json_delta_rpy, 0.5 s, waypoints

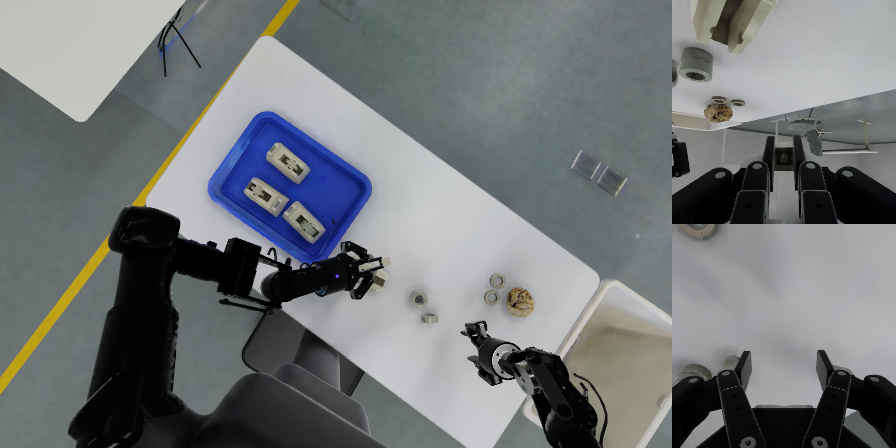R 269 -279 88, -15 4 -99, -67 -74 7, 61. L 308 33 147, 58 -58 -57, 70 71 0, 17. Camera 306 148 1003, 3 2 -100, 56 -83 0

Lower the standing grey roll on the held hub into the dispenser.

{"right": {"position": {"x": 14.5, "y": 64.0, "z": 39.8}, "rotation": {"roll": 11.1, "pitch": 6.2, "yaw": -9.1}, "grip": 0.71}, "left": {"position": {"x": 0.1, "y": 0.2, "z": 0.5}, "rotation": {"roll": 0.1, "pitch": 0.1, "yaw": 0.1}, "grip": 0.12}}
